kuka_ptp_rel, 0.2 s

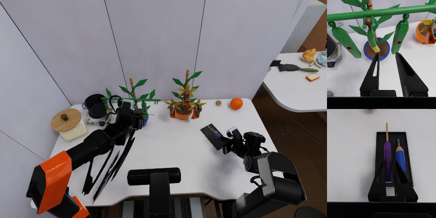R joints -16 95 -21 -35 38 -26, 329 -315 60, 76 42 -50, 48 -88 0, 12. L joints -43 98 -80 13 29 -14, 370 108 230, 88 -15 -46, -18 -98 -3, 29. Camera -88 -18 814, 64 -1 -77, -2 -100 -1

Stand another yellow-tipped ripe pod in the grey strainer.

R: PTP_REL {A1 -0.01, A2 -0.21, A3 -0.39, A4 0.48, A5 -0.22, A6 -0.07}
R: GRIP(0.0)
L: PTP_REL {A1 0.95, A2 -0.15, A3 -2.95, A4 4.89, A5 -0.52, A6 -0.46}
L: GRIP(30.1)
